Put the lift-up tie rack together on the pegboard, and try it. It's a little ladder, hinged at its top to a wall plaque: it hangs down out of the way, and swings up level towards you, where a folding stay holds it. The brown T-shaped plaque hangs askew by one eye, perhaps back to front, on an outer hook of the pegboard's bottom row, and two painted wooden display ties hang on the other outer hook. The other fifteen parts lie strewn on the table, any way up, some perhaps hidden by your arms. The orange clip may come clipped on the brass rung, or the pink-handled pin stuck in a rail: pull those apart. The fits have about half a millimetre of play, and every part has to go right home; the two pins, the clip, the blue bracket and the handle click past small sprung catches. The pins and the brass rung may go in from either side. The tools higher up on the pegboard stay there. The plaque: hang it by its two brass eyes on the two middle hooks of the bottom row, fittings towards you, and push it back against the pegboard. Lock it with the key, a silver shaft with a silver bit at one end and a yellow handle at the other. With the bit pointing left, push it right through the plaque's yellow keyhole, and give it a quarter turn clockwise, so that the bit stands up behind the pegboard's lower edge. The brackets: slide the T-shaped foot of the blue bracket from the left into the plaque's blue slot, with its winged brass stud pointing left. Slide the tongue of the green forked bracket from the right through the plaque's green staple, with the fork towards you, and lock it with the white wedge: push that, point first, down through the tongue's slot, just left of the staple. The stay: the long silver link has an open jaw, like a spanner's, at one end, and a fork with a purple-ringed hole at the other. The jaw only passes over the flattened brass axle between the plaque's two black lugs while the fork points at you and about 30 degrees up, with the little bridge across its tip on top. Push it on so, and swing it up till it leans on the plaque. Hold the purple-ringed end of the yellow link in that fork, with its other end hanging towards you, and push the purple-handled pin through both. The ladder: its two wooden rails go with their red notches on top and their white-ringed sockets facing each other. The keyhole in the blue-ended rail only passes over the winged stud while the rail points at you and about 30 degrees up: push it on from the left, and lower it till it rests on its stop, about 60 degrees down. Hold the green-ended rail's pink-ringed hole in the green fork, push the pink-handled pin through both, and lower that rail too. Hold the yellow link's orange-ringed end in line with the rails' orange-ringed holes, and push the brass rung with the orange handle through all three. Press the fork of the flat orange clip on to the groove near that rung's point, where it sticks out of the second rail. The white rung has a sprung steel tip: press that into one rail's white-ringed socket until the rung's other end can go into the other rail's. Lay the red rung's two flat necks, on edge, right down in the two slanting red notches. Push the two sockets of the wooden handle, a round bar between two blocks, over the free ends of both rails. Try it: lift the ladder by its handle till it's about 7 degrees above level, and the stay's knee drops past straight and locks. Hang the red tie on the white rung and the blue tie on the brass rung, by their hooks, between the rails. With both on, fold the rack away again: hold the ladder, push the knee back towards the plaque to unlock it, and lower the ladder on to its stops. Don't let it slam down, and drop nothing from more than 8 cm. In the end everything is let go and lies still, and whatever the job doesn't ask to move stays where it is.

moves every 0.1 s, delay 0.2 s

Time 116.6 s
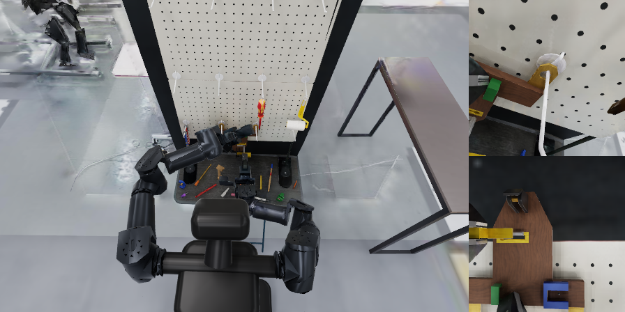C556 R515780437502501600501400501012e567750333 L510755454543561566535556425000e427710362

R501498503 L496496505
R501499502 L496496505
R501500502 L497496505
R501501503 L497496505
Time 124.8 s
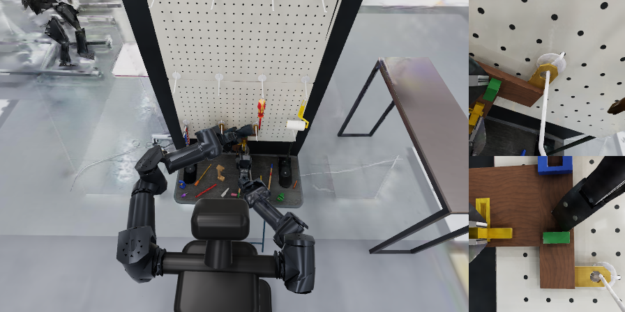C556 R514780451503499600600502497012e554758326 L510755454543561566535556425000e426710362

L497496505
L497496505
L496496506
L496496506
L497496505
L497496505
L496496506
L496496506
L497496505
L495495502
L494493499
R501500500500500500514 L492491490
L494490481
R500500500500500500507e506496505 L499489472
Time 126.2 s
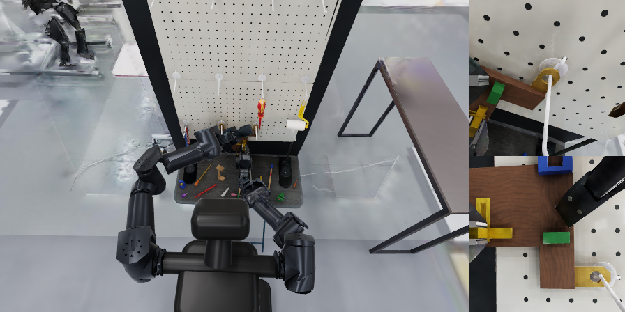C556 R514780451503499600600502497013e554757327 L508753453542560568536557426000e424710361

Re507495506 L501489466
L503493476
R501501496 L504495476500498498500
R501502493 L503497468499495498500
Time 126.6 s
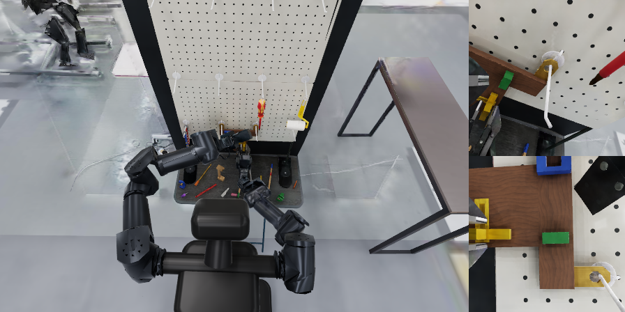C556 R514780452503499600600502497022e556757328 L507749442542560568536557427000e418711360

R500503493 L506498473498498498500
R499503487 L499502482498494497500
R500503481e516502492 L491508484497489496500
R500504478e518502491 L487515486495487494500
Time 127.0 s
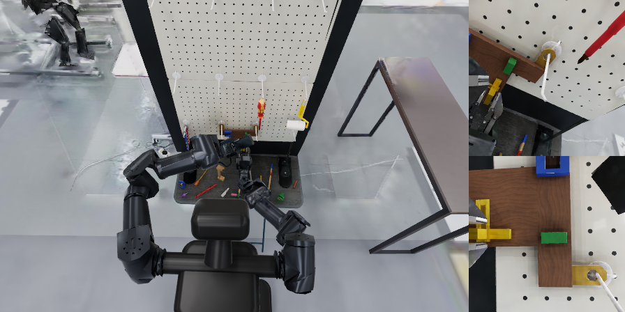C556 R514779449504499600600502496022e558757326 L506748433537560571544556430000e418717359

R499503478 L481518493495484493500
R499503483 L479520494495483493500
R500504488 L480521494494483492500e500524488
R501503494 L479522494494483492500e496518489
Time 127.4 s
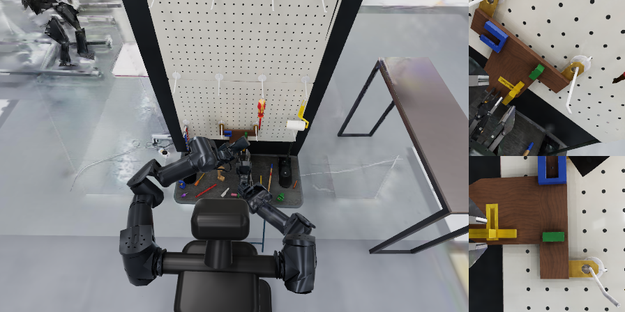C556 R513779442503499600600502497022e563758324 L499753430527561575561550438000e419727355

R500503497 L474520499495482494500
R500503498 L476521496494483494500
R500503498 L478521495494483493500
R500503498 L478521495495483493500e492514488
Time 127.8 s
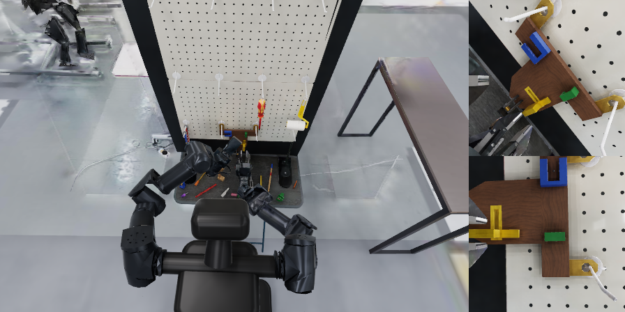C556 R514780441503499600600502497022e564758322 L488761428512564576581538455000e419737350

R500503498 L478521495495483493500e489511488
R500502499 L474522496495483495500
L477522495495483493500
Re503497504 L477521495495483493500
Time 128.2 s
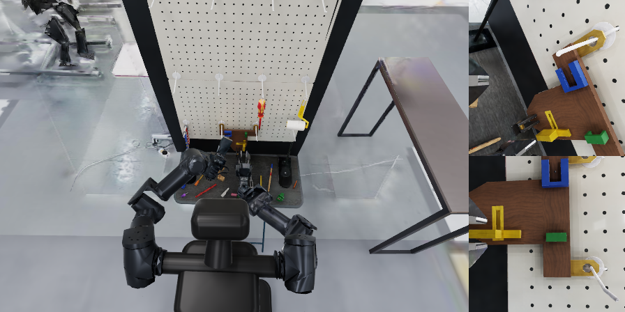C556 R513780440503499600600502497022e564758322 L480767427502568574592528472000e418742345

Re503496505 L477521494495483493500
L477521494495483493500
R501498501 L478521494494483494500
L478521495495483494500e497508489
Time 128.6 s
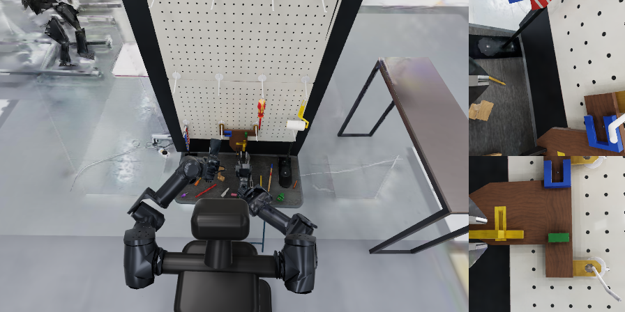C556 R513781440503500600600502497022e565758323 L468776426489573568598517497000e417749338

L478520495495483493500e495507489
L475521494495482494500
L476521494495482494500
L478521494495483494500
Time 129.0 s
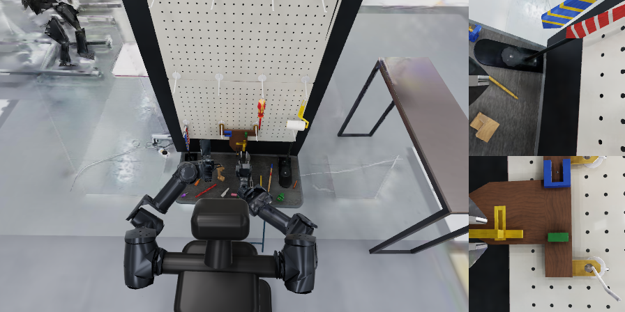C556 R514781440503500600600502497022e565758323 L459783424480579559597509522000e416753334

L478520494495483493500
L477520495495483493500e467483506
L476520494495482494500e459474512
L470518497496483499500
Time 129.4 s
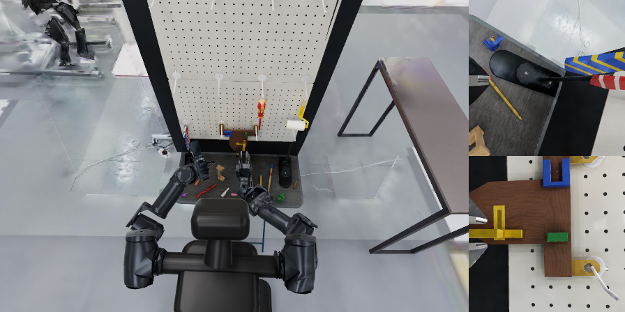C556 R514781440503499600600502497022e565758323 L451791422477586546589499545000e413754331

L478518496495485496500
L477518496495484495500
L475518496496483495500
Re502497504 L477520496496483495514
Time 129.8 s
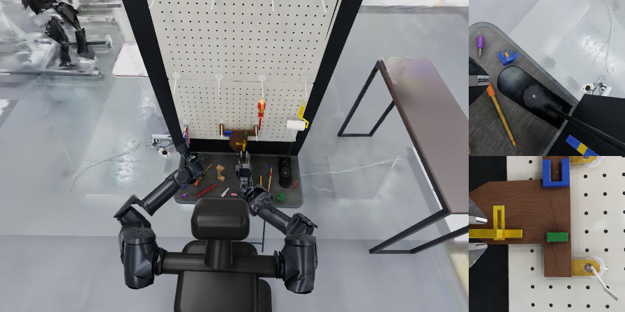C556 R514780440503499600600502497022e565757323 L440798420472590534575498566000e404748333

Re502496505 L478523496495482494507
L483529500495483494516e505500503
L486531503496486494511e508499507
L490523503497491497508
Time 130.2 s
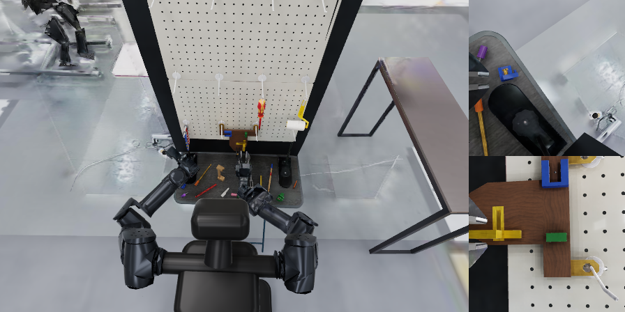C556 R513780440503499600600502497022e566757324 L431808420473594521556497583009e405749333

L495519504498492498519
L497517505499493497518
L497515504499494497512
L496512504499495498500
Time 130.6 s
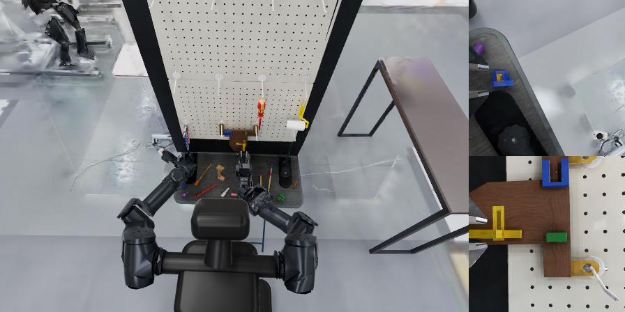C556 R513780440503499600600502497022e566757324 L428816421474595516546498589027e408749335

L499510503499496499500
L500508503499497499500e503495507
L500506503499498499507e501494507
L497505503500498500507
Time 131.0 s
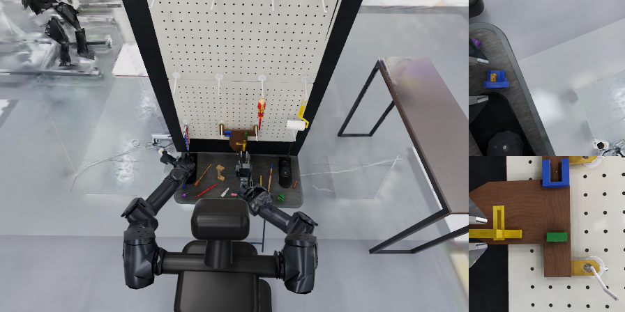C556 R514780440503499600600502497022e566757324 L427821422476596512539498592034e411749337

L497506502500497499505
L500508501499497499500
L501504502
L502501501
